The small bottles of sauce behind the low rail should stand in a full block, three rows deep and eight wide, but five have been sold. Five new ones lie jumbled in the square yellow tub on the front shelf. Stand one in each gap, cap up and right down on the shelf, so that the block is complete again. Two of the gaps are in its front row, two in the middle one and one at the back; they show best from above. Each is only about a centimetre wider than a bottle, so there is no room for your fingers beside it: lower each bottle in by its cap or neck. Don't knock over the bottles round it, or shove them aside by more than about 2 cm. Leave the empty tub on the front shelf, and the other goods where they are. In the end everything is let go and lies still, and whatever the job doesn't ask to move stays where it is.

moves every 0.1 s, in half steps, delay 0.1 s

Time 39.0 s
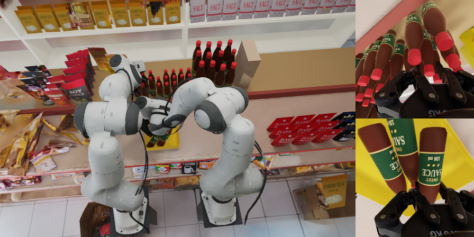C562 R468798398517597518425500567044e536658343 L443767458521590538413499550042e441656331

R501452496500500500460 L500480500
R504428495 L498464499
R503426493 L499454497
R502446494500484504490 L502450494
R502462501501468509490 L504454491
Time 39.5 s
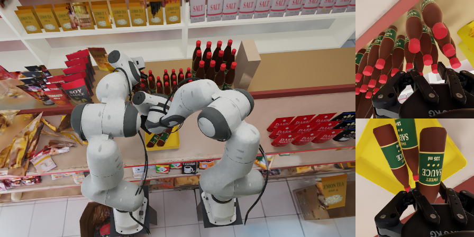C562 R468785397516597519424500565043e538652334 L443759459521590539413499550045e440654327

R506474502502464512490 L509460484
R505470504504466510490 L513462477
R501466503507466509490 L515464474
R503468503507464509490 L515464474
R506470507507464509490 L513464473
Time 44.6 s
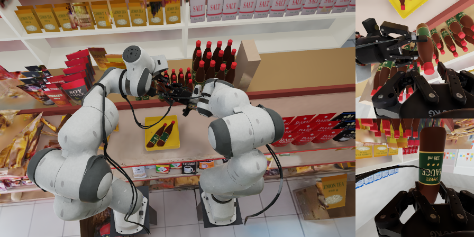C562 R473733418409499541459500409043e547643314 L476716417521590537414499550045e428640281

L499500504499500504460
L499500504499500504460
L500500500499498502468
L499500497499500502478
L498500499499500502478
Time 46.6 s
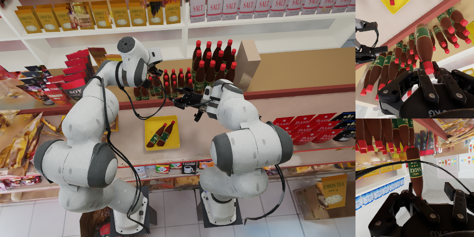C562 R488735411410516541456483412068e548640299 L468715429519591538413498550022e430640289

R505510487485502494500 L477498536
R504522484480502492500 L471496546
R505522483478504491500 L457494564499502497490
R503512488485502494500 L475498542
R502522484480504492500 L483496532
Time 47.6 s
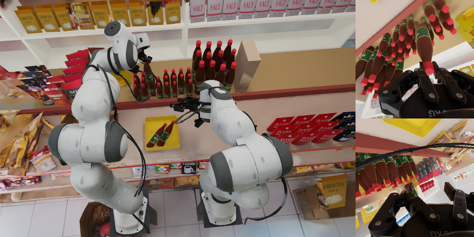C562 R490746403420547537442457431068e546640288 L456713447521590538414499550022e434643304

R495534481467514485500
R493534480467516485500
R495536481470516484500
R494536483473516482500
R492536484471518482500
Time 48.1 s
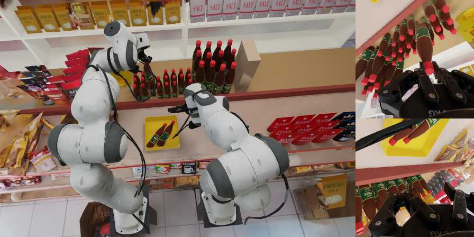C562 R489755397433567531427449454068e544641287 L456713447521590538414499550022e434643304

R492536484470520484500
R492536484473520482500
R493536484475520481500
R492536484475522481500
R492536484475522481500
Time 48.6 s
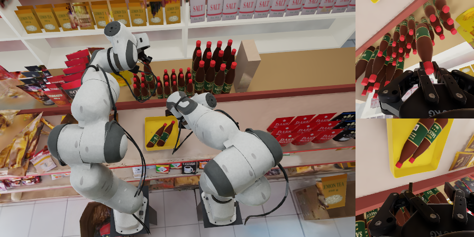C562 R487764393450583523414453483068e541641290 L456713447521590537414499550022e434643304

R493536484478522480500
R490536487479524478500
R491536485479524478500
R490536487480524479500
R492534488483526478500
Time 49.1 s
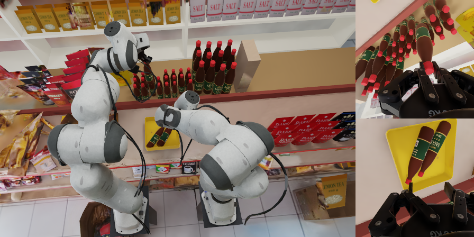C562 R485773388470594514406468511068e538641296 L456713447521590537414499550022e434643304

R490532487485524479500
R492520493491514485500
R495516496491510490500
R496516494491512490500
R494518493494512489500
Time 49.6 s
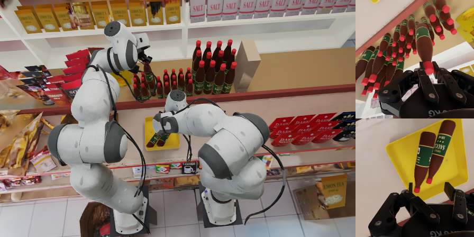C562 R483779386485599507406484530068e538642303 L456713447521590537414499550022e434643304

R496514494495510491500
R498512495496506494500
R495510496494512489500
R496514494492518484500
R493512497492516484500
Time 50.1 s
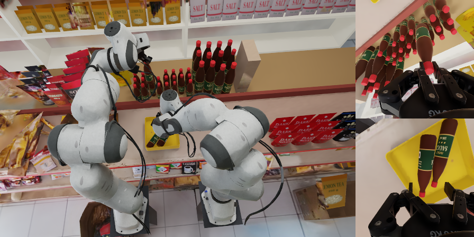C562 R482782384495600503409494542068e539643310 L456713447521590537414499550022e434643304

R496506500494508493500
hold
hold
hold
hold
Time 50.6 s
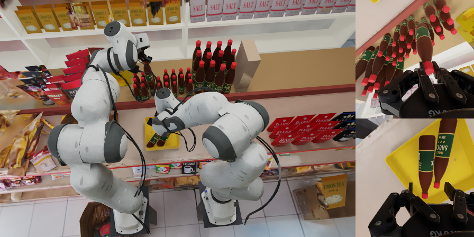C562 R482783384500600500412500547068e541644316 L456713447521590537414499550022e434643304

hold
hold
hold
R492520482500500500479 L499530502503500499490
R483538463500500500479 L501560503
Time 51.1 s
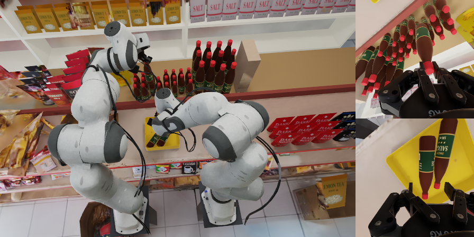C562 R481784383500600500411500546067e541644316 L456714447521590537414499550022e434643304

R479546457502500501482 L500572504
R486540477502500501491 L501564507
R493536491 L502562505
R494538493 L500568504
R496536499 L500570504
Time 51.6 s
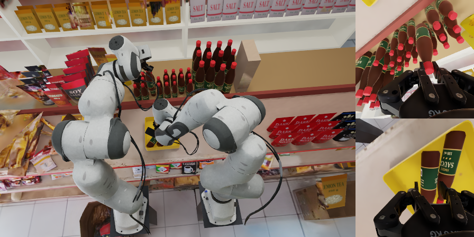C562 R478794376500600500411500546047e542647324 L456732447521590538413499550022e436644308

R497534501 L502568505
R499532504 L500566504
R500530500 L500568506
R500500500 L500500500
R500500500 L500500500
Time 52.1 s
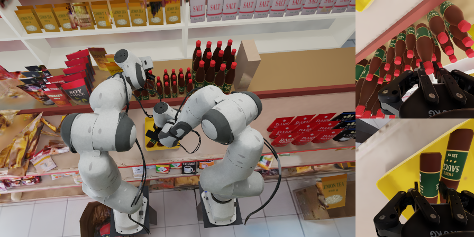C562 R478801376500600501411500546047e541650331 L456748447521590538413499550022e439646314

R499492504 L501496498
L496524500
L500506506
L501494503
hold
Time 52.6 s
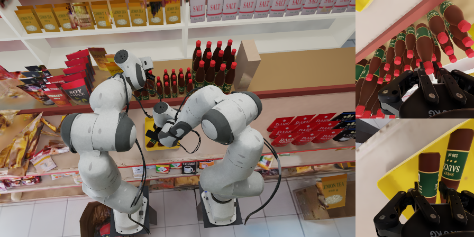C562 R478800376500600500411500546047e541650331 L456748447521590539413499550022e439646314

hold
hold
hold
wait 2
R500476500
R500454500
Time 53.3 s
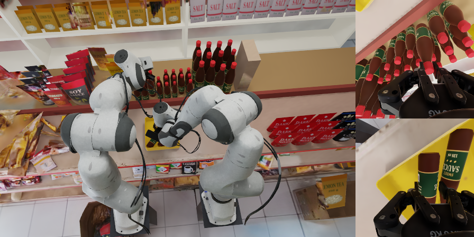C562 R477800376500600500411500546047e541649329 L456748447521590538414499550022e439646314

R504432500
R505428493
R504436495
R503444497
R500472496
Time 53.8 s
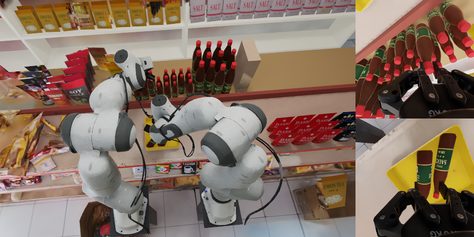C562 R478784376500600501411500546047e539643312 L456748447521590538414499550022e439646314

R501490498
R501504498
hold
hold
hold
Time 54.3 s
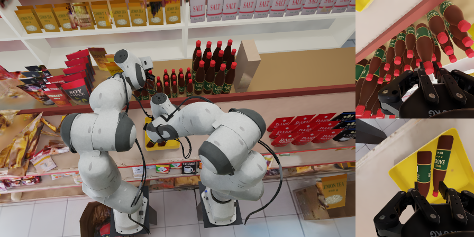C562 R478781376500600500411500546047e538643308 L456748447521590538414499550022e439647314

R477518499502502501500 L502520501
R451534498500506500500 L501540503
R451536498499508502500 L500540504
R458532507497508501500 L499536504
R452532502501508498500 L499536502
R445536493501508498500 L499542502
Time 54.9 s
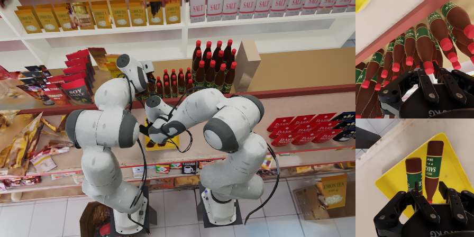C562 R467789375499600500414499551047e541647325 L456756448521590538414499550022e441649318

R475540503 L502546505
R499536508 L503540503502498501490
R499528502 L499532504
R497524503 L500514500
R498522506 L498508495
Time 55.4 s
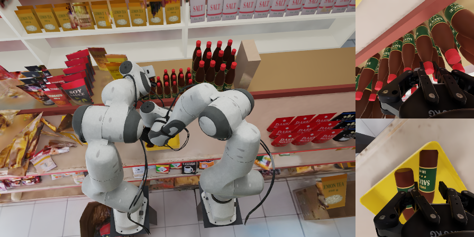C562 R462798375500600500415500553047e538653336 L456766449520589540413498549022e443652323

R497526501 L499508493
R497518501 L499508493
R499512504 L499508493
R499512502 L499508493
R499516502 L499508493
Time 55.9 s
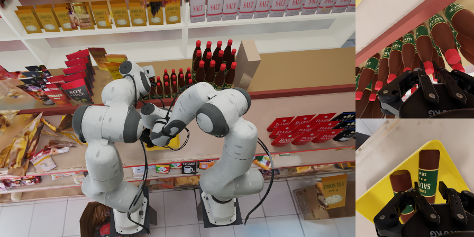C562 R462802375500600500415500553047e537656340 L456766449521589540413498549021e443652323

R502518501 L499508493
R501516503 L499508493
R499508502 L499508493
L499508493
L499508493
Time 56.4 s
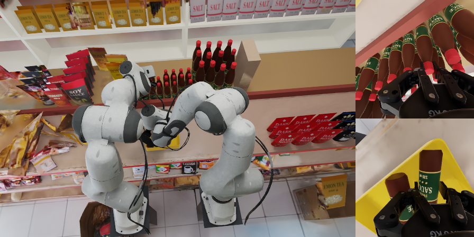C562 R462806375500600500415500553047e536658342 L456766449521589540413498549021e443652323

L499508493
L499508493
L499508493
L499508493
L499508493
R503500499500500500460 L499508493497502501524
R505500498500500500460 L499508493497502501524
R505500498500500500460 L498508495497500501524
R503500499499500502460 L499498502500500500515
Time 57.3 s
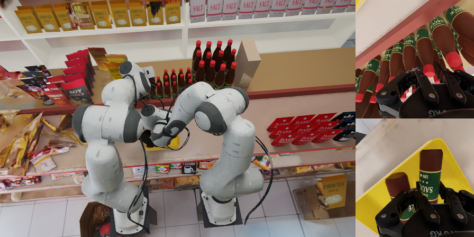C562 R462806375500600500415500553040e536657341 L456767448521590539413498550034e443651323

R503476499499500502460 L502482501500500500506
R504452501499500502460 L501470498
R506428502 L500444496
R504426500 L501432492
R503440499506488507490 L507428483497504501500
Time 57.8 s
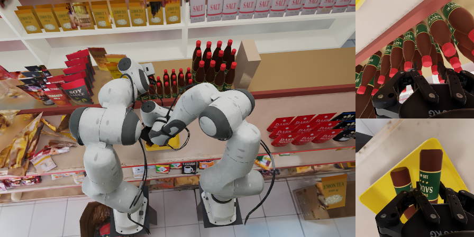C562 R463795376499600501416499554040e539652334 L456759449521590539413498550045e441649320

R503454503515478517490 L510434474497508501500
R507464505520476521490 L512438470498508499500
R509462510520474521490 L513438468498508499500
R504458517520474519490 L515436467497510501500
R506460517523476518490e454482395 L515436467499510502500
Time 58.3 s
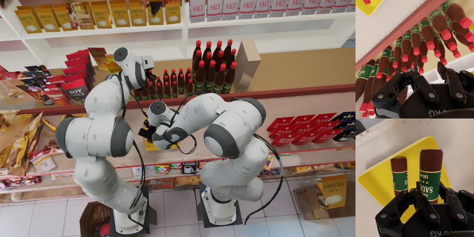C562 R463783378483598514408479534040e541644317 L460741443524590537417499556045e437644308

R508464518524478516490e447490401 L513436468500508500500
R502456522529474518490e461494420 L513438468498508499500
R506464522524480514490e479496446 L507464481
R515464528528478516490e494498467 L509462482497504501500
R513460527530476516490 L511454478499506502500
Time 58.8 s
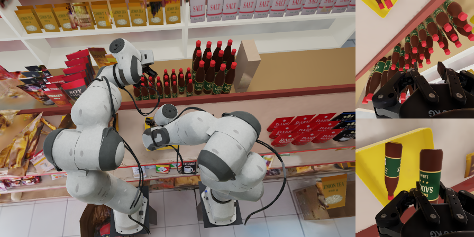C562 R464776382470592525407465514040e535642303 L463726436526590534422499562045e433641298

R507470520523482513490 L510456480
R507474520522484511490 L505458476498506499500
R507478516520484508490 L504484489
R504478517520484508490 L509460482498506499500
R502480516518486509490 L505474487
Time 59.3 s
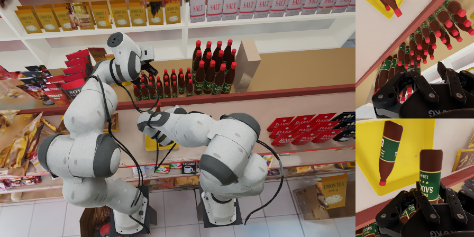C562 R466770386459585534410458496040e535642301 L465716432528590532425499566045e431641293

R500486511512492507490 L504484491
R502482516514490508490 L505476487500504500500
R501484513513492505490 L506476490
R504476521520488508490 L509456478500506500500
R502484512516490504490 L505476487
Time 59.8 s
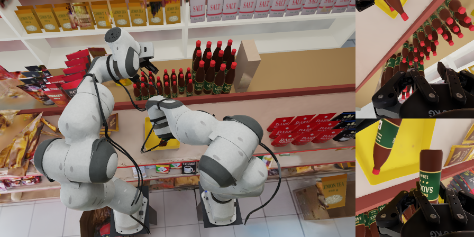C562 R466766390451577540413454482040e535642298 L467709429529590531427499569045e430640290

R505478519520490508490 L513480473
R504474521527484509490 L519492458497502501500
R511466532534484512490 L530506441
R513472531533486509490 L529516438
R504484517519492506490e497502490 L515520463
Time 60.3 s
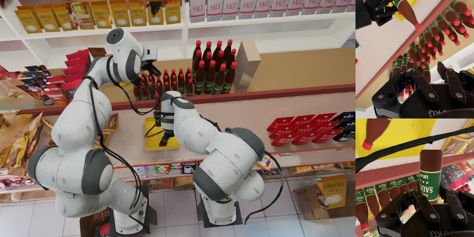C562 R468759396440562550420455460040e532642289 L472707419529591529429500571045e427640283

R503482519521492506490e498500495 L510512476
R505474526529488508490 L509508478
R513468533537488511490 L510506480
R515472532536488508490 L503500493
R509470532536490506490
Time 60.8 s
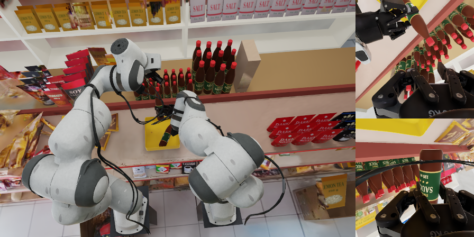C562 R470753402431544557428463441040e530643287 L475709413529591530429500570045e426640277

R511470532536492506490
R511472532536494506490
R511474532536494508490
R510474534537496509490
R511474532538496507490
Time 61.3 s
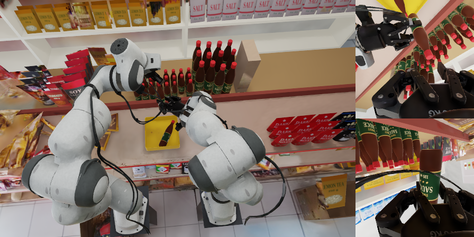C562 R472745410424520562435482427040e532643294 L475709413529591530429500570045e425640277

R508480527537498504490
R505482519537498504490
R501492509522500505490 L505512504
R502498505506500502490 L509522506
L510526508
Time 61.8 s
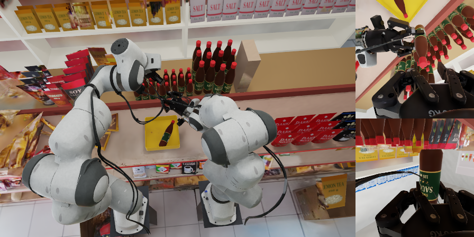C562 R474741415423499564436499423040e542642309 L475711413529591530429500570045e426640278

R496496500 L507518505
L505512504
L506512502
L507514505
L507514505
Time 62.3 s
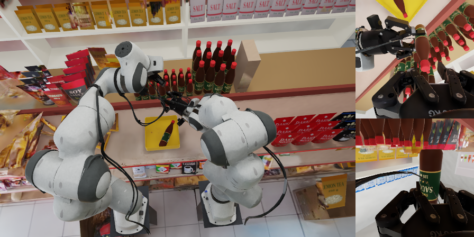C562 R474741415423500564436500423040e541642309 L476715414529591530429499570045e427640280

L505510504
L504506501
hold
hold
hold
L502498494503502497460
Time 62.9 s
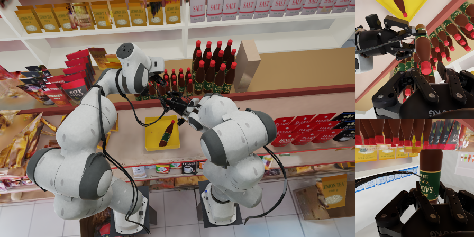C562 R474741415423500564436500423040e541642309 L477717415529591530429500570045e427640281

L503494488503502497460
L501494487503502499460
L500496494502500501468
L501500498500500500478
L499500497500500500481
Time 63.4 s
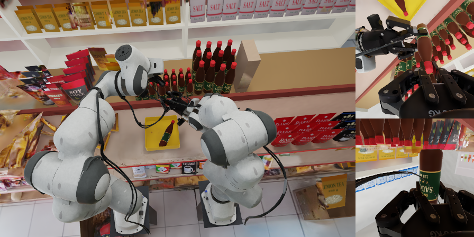C562 R474741416423500564436500423040e541642309 L478716414530590531430499571019e426640279

L499500497500500500481
L499500497500500500481
hold
R500498500500500500528 L500500500
R500498500500500500528
R506500496500500500528
R510504491500500500521
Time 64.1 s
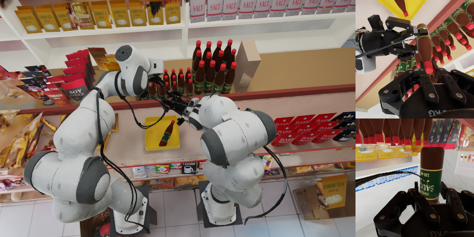C562 R474740416423500564436500423051e540642308 L477717413530590531430499571019e426640279

R531502471500500500512 L501496503
R550500457 L499498502
R545500458
R528502468483500504500 L497498525500502500490
R522508479467500506500e454512427 L492498546500506500490
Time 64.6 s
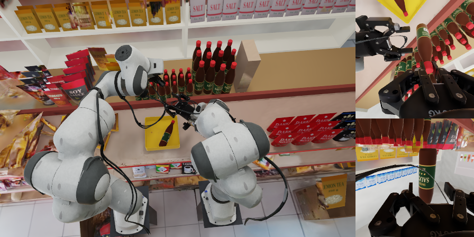C562 R482741409423500564436498423068e533642297 L477716414530590531430499571019e427640281

R520506478467500502500e455514424 L489498569498508499490
R511508478473500502500 L490498572498508499490
R509512482475502503500 L491494570498510499490
R513510490484502502500 L495496545498506499490
R507508488485502500500 L494496547499506497490
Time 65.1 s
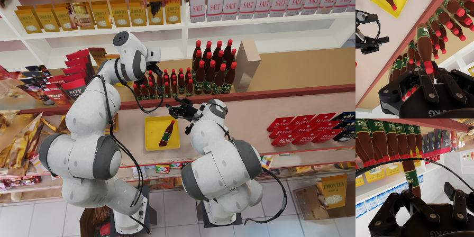C562 R486743404424514563435476427068e527644284 L474716430532590529435499576019e432641295

R504514484480502503500 L493494555501508498490
R507516481476502501500 L487496575500510500490
R507508488485502500500 L492500551499506502490
R504510489485504500500 L496496548498506499490
R503516486478504502500 L489492554499508497490
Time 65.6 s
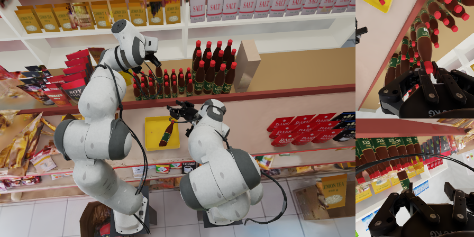C562 R487746401425523562434464434068e526646279 L472715444534590527440499580019e437644308

R502518484477504499500e516498483 L485494576498510499490
R502510490485502500500e515498489 L494500552500506500490
R501512492485504500500 L498496547500506500490
R504518491478506500500 L489492554500508500490
R499520487477506499500 L483496575498508499490
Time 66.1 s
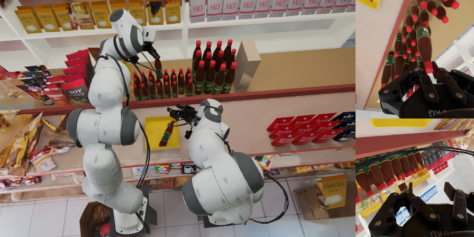C562 R488750399427533560432452444068e527646276 L470714458536590525445499584019e441650321

R497510490486504498500 L494500553498506499490
R501518487479506498500 L499496540498506499490
R500528485468510498500e519494501 L495490543500506500490
R492532482463512496500e523492507 L492496536
R494532487463514496500 L498504514
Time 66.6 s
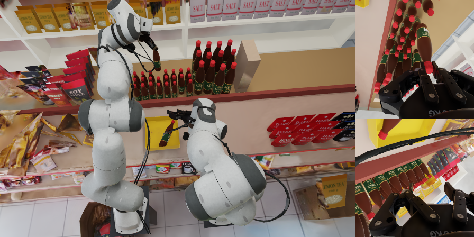C562 R488756395432547556428442462068e529646274 L467713471538590522450500586019e442660335

R497534486465516495500 L507496494
R495534485466516493500 L501496496
R492532484465516490500
R492530488466516488500
R492532488467516487500
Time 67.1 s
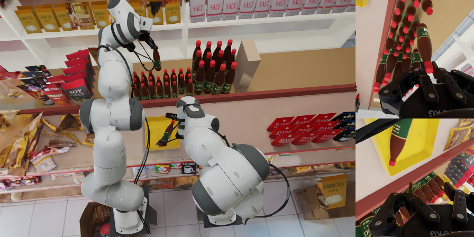C562 R487764391443567547421439493068e533643280 L467713472538590522450500587019e442661337

R493534486468516487500
R494534489470516484500
R494534489469516481500
R490532487470516479500
R493532486470516477500
